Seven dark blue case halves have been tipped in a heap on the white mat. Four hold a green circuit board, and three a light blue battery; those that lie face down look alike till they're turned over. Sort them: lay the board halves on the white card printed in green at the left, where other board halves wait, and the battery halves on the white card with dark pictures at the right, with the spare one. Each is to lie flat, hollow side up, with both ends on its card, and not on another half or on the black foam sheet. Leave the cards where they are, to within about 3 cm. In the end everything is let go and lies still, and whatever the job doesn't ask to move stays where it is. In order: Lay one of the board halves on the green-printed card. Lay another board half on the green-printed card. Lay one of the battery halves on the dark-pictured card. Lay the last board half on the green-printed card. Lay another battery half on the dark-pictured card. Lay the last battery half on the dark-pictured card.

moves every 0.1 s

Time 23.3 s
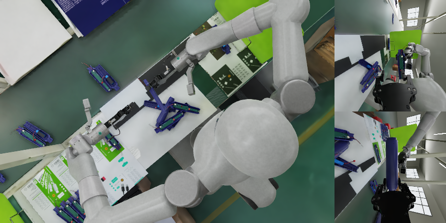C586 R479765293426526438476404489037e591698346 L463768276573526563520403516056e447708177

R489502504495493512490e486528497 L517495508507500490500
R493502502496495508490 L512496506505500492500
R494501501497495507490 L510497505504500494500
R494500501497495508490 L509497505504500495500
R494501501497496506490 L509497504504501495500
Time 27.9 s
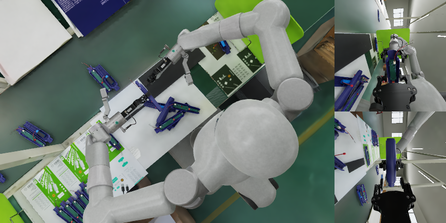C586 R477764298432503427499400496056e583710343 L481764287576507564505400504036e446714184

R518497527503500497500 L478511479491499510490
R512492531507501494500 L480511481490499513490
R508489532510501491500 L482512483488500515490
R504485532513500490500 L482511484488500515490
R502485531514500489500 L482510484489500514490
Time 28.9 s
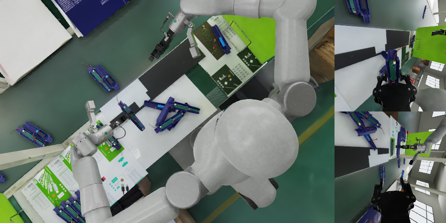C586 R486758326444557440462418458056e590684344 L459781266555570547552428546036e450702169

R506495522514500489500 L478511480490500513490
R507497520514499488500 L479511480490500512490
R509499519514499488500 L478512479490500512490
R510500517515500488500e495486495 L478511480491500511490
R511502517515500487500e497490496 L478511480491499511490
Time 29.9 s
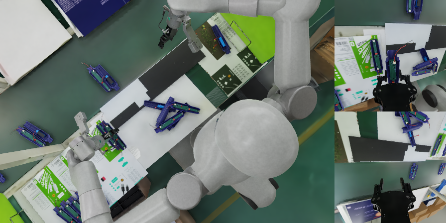C586 R499762344482597482436474428056e581667338 L436793243520596517573474564036e452700166

R516512506512500488500 L476510479493499509490
R515513504511500489500 L476510479493500509490
R514511505510499490500e494505500 L476511478493500508490
R511508503507499493500e499511505 L478513479493499507490
R506508499503500496500 L479516480494499507490
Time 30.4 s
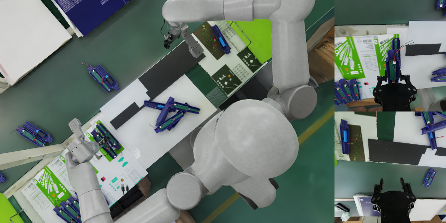C586 R506767346499600499433499425056e579668337 L423799232505600505575493566036e452700166

R503505500 L488510488496500504490
R501503499 L494513492497500502490
R501502499e505510506 L493517494498500502490
Re506512507 L494518492498500502490
R500503499 L497511495
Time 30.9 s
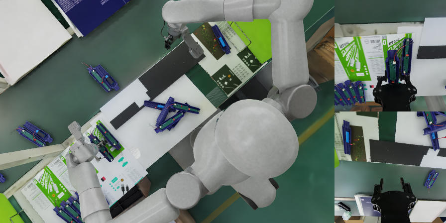C586 R506768346500600500434500425056e579671339 L419806228500600501575500566036e451701168

L500510498
L500511500
L500510499
L500509499
L499508499
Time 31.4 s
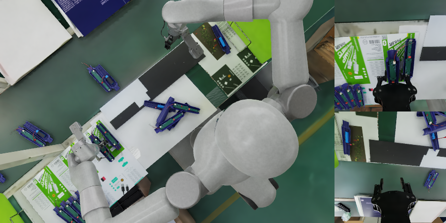C586 R506768346500600500434500425056e579671339 L419810228500600501575500566036e450702169

Re503505503 L500507499e497497506
Re503505503 L500507500e497497506
L498505502
L499503501
L500502499
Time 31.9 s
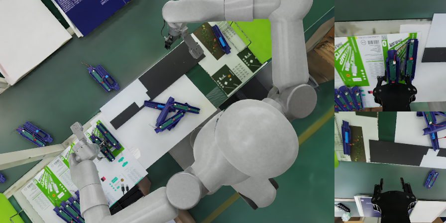C586 R506768346500600500433500425056e580673339 L419813228500600500575500566036e449702171

hold
hold
hold
hold
L500500500499500500514
L500500500499500500513
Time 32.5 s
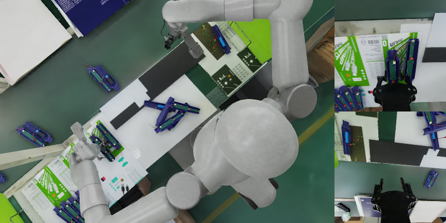C586 R506768346500600500433500425056e580673340 L419813228500600500575500566041e449701171

L500499501500500500511
L500498500
L500486500
L500474501
L501463507501503501500
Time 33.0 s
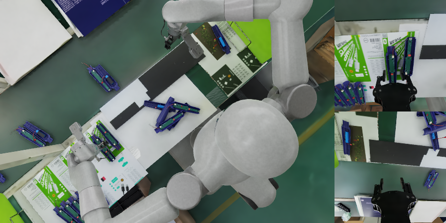C586 R506768346500600500433500425056e580673340 L419807227500600499575500566048e450700169

L505458511500506501500
L511468519500512501500
L516481525500517502500
L521491528499519501500
L522495529499519501500
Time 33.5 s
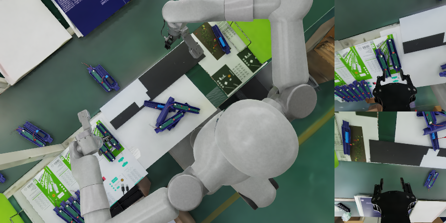C586 R506768346500600500433500425056e580673340 L427796237498600498589503545048e449698170

L523497528499520501500
L524498527499520501500
L524498526499520501500
L523498525499520501500
L523498525498520501500
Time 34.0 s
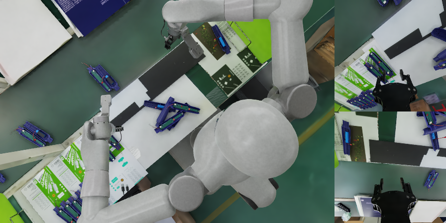C586 R506768346500600500433500425056e580673340 L437795249495600497599505514048e446697180

L524498524498520502500
L523498523498521502500
L524498522498520501500
L524498522499520501500e497482534
L525498521499520501500e499479536
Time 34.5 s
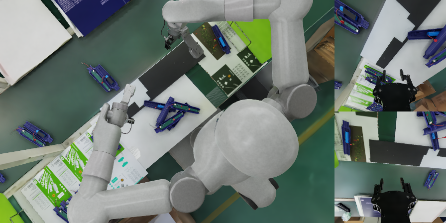C586 R506768346500600500433500425056e580673340 L451795261492600497596506474048e443691197

L522497519498520502500
L523498519498520502500
L525498518499520502500
L526498517499520502500e507482536
L526499516498520501500e510481537
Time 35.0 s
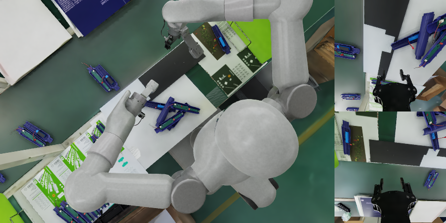C586 R506768346500600500433500425056e580673340 L464795270489599497581507442048e445684214

L524498515498521502500
L525499514499520502500
L526499513499520502500
L527499512498520501500
L527499511498520501500
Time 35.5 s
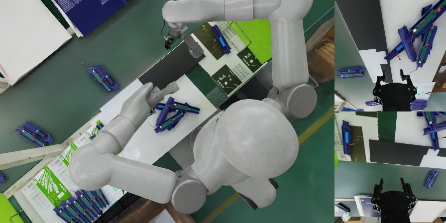C586 R506768346500600500433500425056e580673340 L477795277486599499554507416048e451678230

L527499510499520502505
L528499508499520502505
L529499507498520501500
L529499506498520501500
L529499504499520502500e516498521
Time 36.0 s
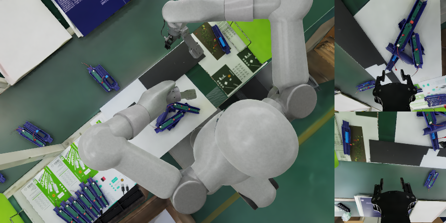C586 R506768346500600500433500425056e580673340 L492794281484599502521505402052e460674243

L530499503499520502500e515501519
L531500500499518501500
L527500499499516500500
L521500499499513500500
L516499500500510501500e505505508
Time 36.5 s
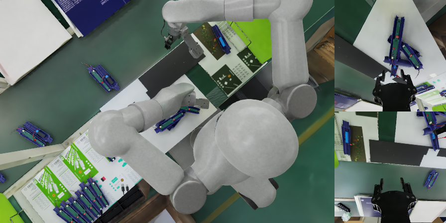C586 R506768346500600500433500425056e580673340 L503794281483599504494503400052e466674250

L514499499500508501500e502508505
L514501497499506499500
L511501498499505500500
L509500499500505500500
L506499500500504500500e498506501
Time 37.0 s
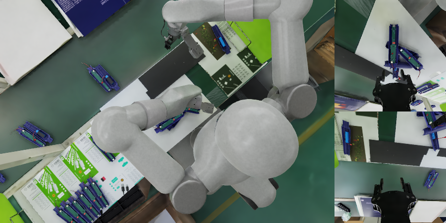C586 R506768346500600500433500425056e580673340 L509794280483598505482502402052e468675253

L506499500500503500500e497507500
L509501498500503499500
L508500498500504500500
L505500499
L503500500
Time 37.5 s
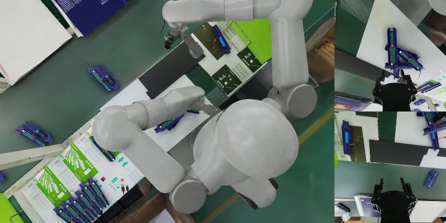C586 R506768346500600500433500425056e580673340 L511795279483598506477502403052e468677254

hold
hold
hold
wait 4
L501508499502500500500
L501517498504500501500
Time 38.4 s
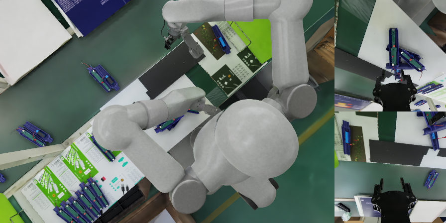C586 R506768346500600500433500425056e580673340 L511796280483598509477505403052e468679254

L501524495503501501500
L500526495
L498522497e494526500
L497518500e493524498
L498514500
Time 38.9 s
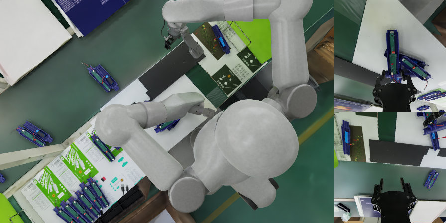C586 R506768346500600500433500425056e580673340 L511806279482598511476507403052e467690256

L497511500
L497506500501499500460
L499502500501500500460
L499501499500500500460
L499501500500500500462
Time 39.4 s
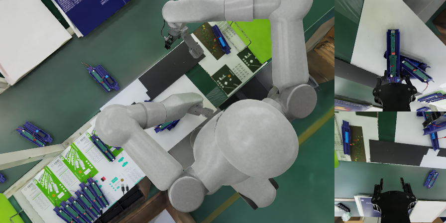C586 R506768346500600500433500425056e580673340 L511809279482598512476507403038e466692255

L499501500500500500462
L499500500500500500462
L499494500
L499487500
L500476501
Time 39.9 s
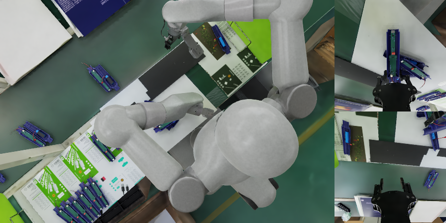C586 R506768346500600500433500425056e580673340 L511805279482598511476507403038e466690255

L499469502e493481490
L499471503e494484490
L500477503
L500488502
L500496502
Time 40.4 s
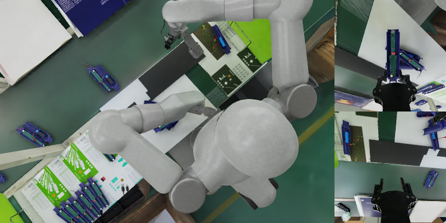C586 R506768346500600500433500425056e580673340 L511795279482598512476507403038e463682251

L500499500
hold
L488499494499502500490
L476500488499504499490
L468501485499503500490
L468501485499503500490
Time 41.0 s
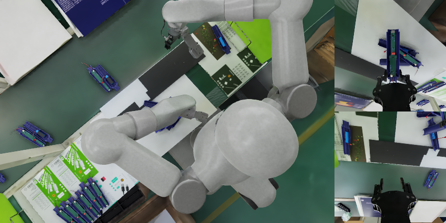C586 R506768346500600500433500425056e580673340 L502796275484598511471506404038e459678244

L468501485498504499490
L468501485498504499490e481495467
L468501485499504500490e480500464
L471502483498503499490
L470501484498503499490
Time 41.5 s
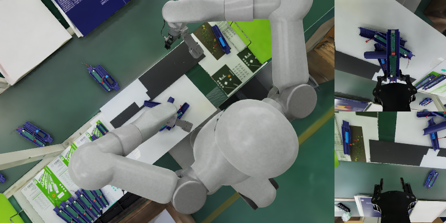C586 R506768346500600500433500425056e580673340 L487796267487599509463504407038e451675228

L468501485499503499490e486501460
L468501485499503499490e484507456
L470502484498502499490
L469502485499503499490
L468501486499503499490e492512455
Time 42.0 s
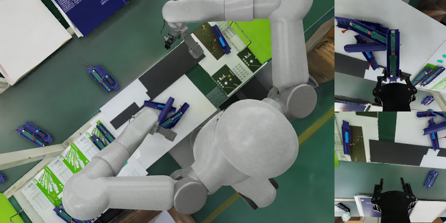C586 R506768346500600500433500425056e580673340 L473797260490599508456503410038e446676211

L468502484499503499490
L470502486499503499490
L469502484498503499490
L468501486499503499490e501515463
L468501486499502499490e503516465
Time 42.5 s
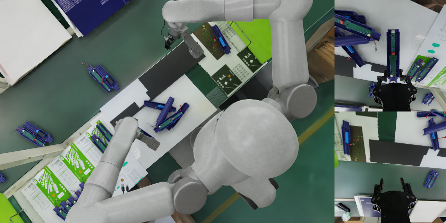C586 R506768346500600500433500425056e580673340 L457798252492599506449501414038e445682190

L470502485499502499490
L470502485499503499490
L469501485499504499490
L468501486499504500490e505518476
L468502486499503500490e505521477
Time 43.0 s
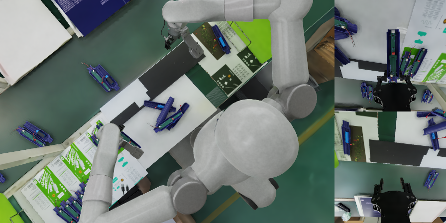C586 R506768346500600500433500425056e580673340 L440798244494600504441500419038e447688178

L471504484499502498490
L470502484498503499490
L469501485498503499490
L469501486499503499490e503513491
L468502485499504500490e503515491
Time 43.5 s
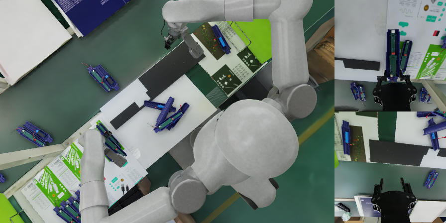C586 R506768346500600500433500425056e580673340 L425799237496600502435499424038e448693173

L471504483499503499490
L471503484498503498490
L470502484498503499490
L470505485498504499490
L472507485499504499490
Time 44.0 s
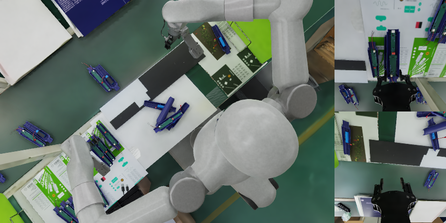C586 R506768346500600500433500425056e580673340 L410801229499600500430499429038e448695175

L483505491
L489510494499501500490
L489515495
L489516493498501499490
L494509494
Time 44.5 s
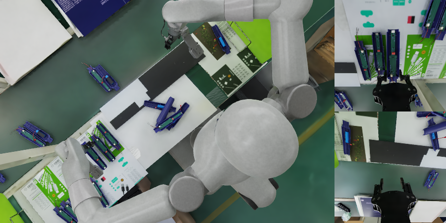C586 R506768346500600500433500425056e580673340 L404806226500600499428499430038e446696179

L497508497
L499511498
L500511499
L500509499
L499508499
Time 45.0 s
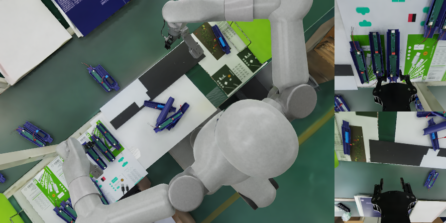C586 R506768346500600500433500425056e580673340 L403810226500600498428499431038e445698181

L499508498
L500508499
L501508499
L501505499
L500502499
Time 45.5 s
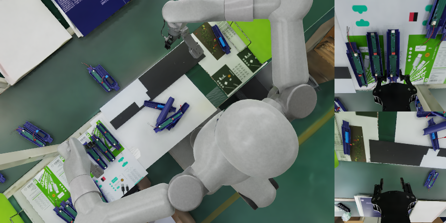C586 R506768346500600500433500425056e580673340 L403813225500600498428499431038e445699183

hold
hold
hold
L500500500500501500514
L500500500500501500513
L500499500500500500511
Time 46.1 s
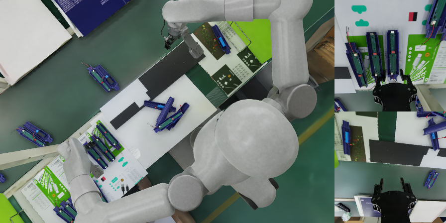C586 R506768346500600500433500425056e580673340 L403813225500600498428499431049e445698182

hold
L500487501
L501475501
L504464505501502501500
L508459508502503501500
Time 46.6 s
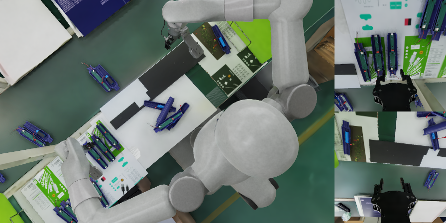C586 R506768346500600500433500425056e580673340 L404803225500600497426498432050e446696178

L517469513503506500500
L523481516503509500500
L528492516502510500500
L529497516502510500500
L530499516502510500500
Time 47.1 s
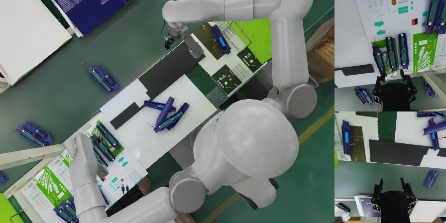C586 R506768346500600500433500425056e580673340 L416796232500600500418500443050e449694172

L529499516502511501500
L530500516502511500500
L530500516501510500500
L529500516501510500500
L531501516501511500500
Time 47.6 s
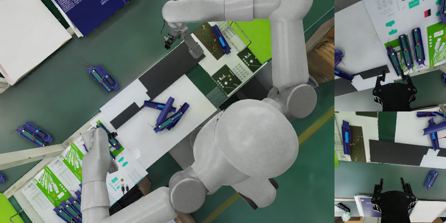C586 R506768346500600500433500425056e580673340 L432796241500600503408501461050e448694173

L530501514501511500500
L531501515501511500500
L530501515502510500500
L532501515502511499500
L531501514501511500500
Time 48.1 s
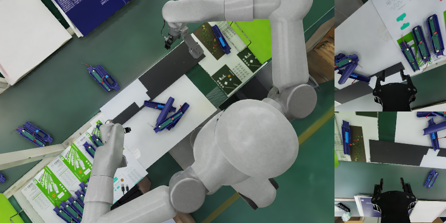C586 R506768346500600500433500425056e580673340 L448797248500600506402502479050e447693177

L531501515501511500500
L531501515501511500500
L531501515501511500500
L532501516501511500500
L531501516502510500500
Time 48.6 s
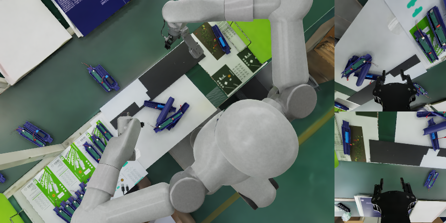C586 R506768346500600500433500425056e580673340 L463797256501600508400501498050e444693187

L531501515502510500500
L531501514501511500500
L532500515501511499500
L532500516501511499500
L531501515501511500500
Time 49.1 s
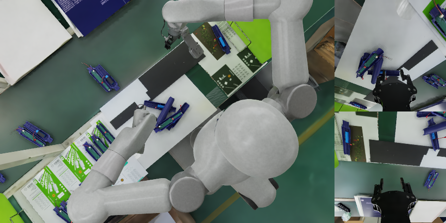C586 R506768346500600500433500425056e580673340 L478797264503600509401501516050e442693200

L531501515502511500500
L531501515502511500500
L528501514501510500500e503498531
L520500509500506500500e503496523
L514500507501505500500
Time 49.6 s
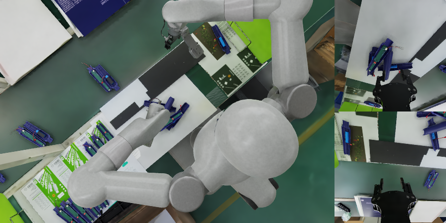C586 R506768346500600500433500425056e580673340 L491798270505599510405501531050e443693213

L513500508501505500500
L514500507501505500500
L510500506501504500500
L509500505
L508500504500502500500
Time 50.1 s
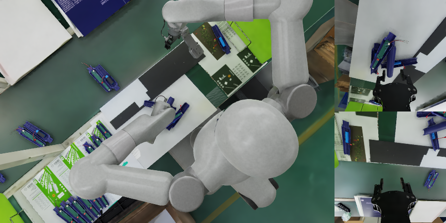C586 R506768346500600500433500425056e580673340 L497798273505599511407500537050e444694219

L507500504500503500500
L507500504500503500500
L507500504501503500500
L505500503
L503500502e502496506
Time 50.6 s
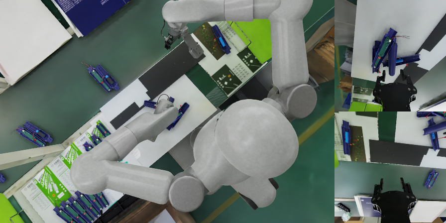C586 R506768346500600500433500425056e580673340 L499798274506599512409500541050e445694222

L502500501e502495505
hold
hold
hold
L503505507500501500500
L505511513500502500500
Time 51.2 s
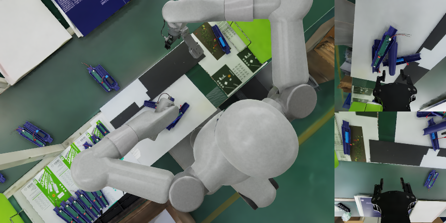C586 R506768346500600500433500425056e580673340 L500799276506599512409500542050e446694225

L508516517500503500500
L509518519500503500500
L508520516
L507521512500502500500
L504520505
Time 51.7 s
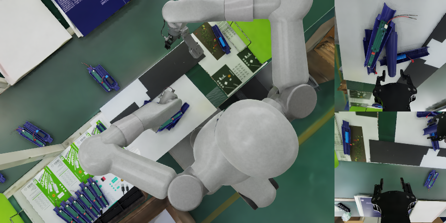C586 R506768346500600500433500425056e580673340 L503808284506599512411500546050e450700234

L502518501
L501514500
L502510500
L501505500500500499460
L500503499500500499460
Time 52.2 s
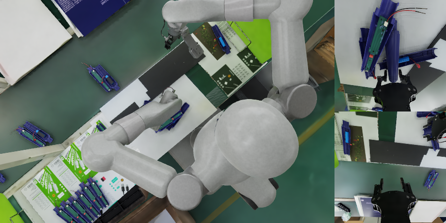C586 R506768346500600500433500425056e580673340 L504813285507599512411500546035e451703236

L499501500500500500462
L499501499500500501471
L499501499500500501471
L500501499499500500471
L500495499
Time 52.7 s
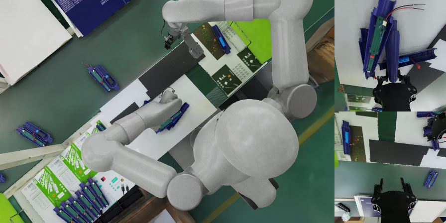C586 R506768346500600500433500425056e580673340 L504813284506599511411501546030e451703236

L500488500
L499475502
L499468502
L499471503
L499477503
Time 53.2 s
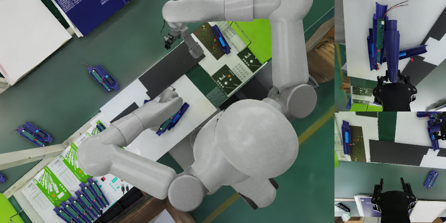C586 R506768346500600500433500425056e580673340 L504802284507599510411501546030e450697234

L499487503
L499495503
L499498501
hold
hold
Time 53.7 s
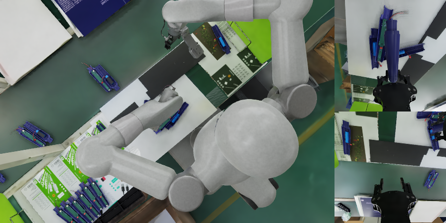C586 R506768346500600500433500425056e580673340 L504800285506599511411501546030e449695233

hold
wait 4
R498499496496503500500 L496495500502494498490
R496499491493505500500 L492490501504488496490
R496500490492505500500 L489488502506484495490
R496500489491505500500 L489488502506482494490
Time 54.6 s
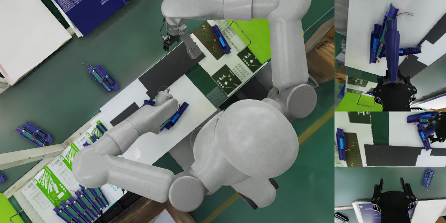C586 R505767342499599489429492430056e579674340 L501796285510598519404504529030e446694225

R496500490491506499500 L490489501505482493490
R496500490492506499500 L490490502505483493490
R496501490492505500500 L491492501505483492490
R496501490492505500500 L492493500505482491490
R497500490492506499500 L493494500504482491490
